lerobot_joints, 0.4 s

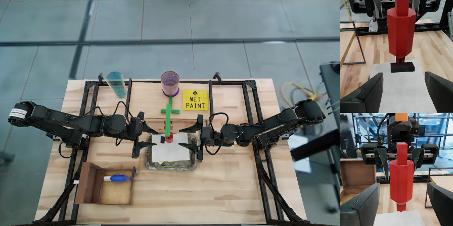R joints 13 79 33 44 16 0, -41 -46 247, 6 100 -1, 100 -6 1, 50. L joints -6 72 41 7 -1 -1, -35 66 217, -5 -93 -37, -100 6 0, 44. Camera -300 -7 1038, 42 1 -91, 0 -100 -1
{"right_j1.pos": 13.4, "right_j2.pos": 78.6, "right_j3.pos": 32.5, "right_j4.pos": 44.1, "right_j5.pos": 15.8, "right_j6.pos": 0.1, "right_grip.pos": 62, "left_j1.pos": -6.3, "left_j2.pos": 71.6, "left_j3.pos": 41.1, "left_j4.pos": 7.2, "left_j5.pos": -1.2, "left_j6.pos": -1.3, "left_grip.pos": 55}

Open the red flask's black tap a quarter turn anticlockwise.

{"right_j1.pos": 11.7, "right_j2.pos": 83.5, "right_j3.pos": 36.6, "right_j4.pos": 44.9, "right_j5.pos": 13.4, "right_j6.pos": 0.1, "right_grip.pos": 62, "left_j1.pos": -7.3, "left_j2.pos": 76.1, "left_j3.pos": 42.4, "left_j4.pos": 11.1, "left_j5.pos": -3.5, "left_j6.pos": -2.1, "left_grip.pos": 57}
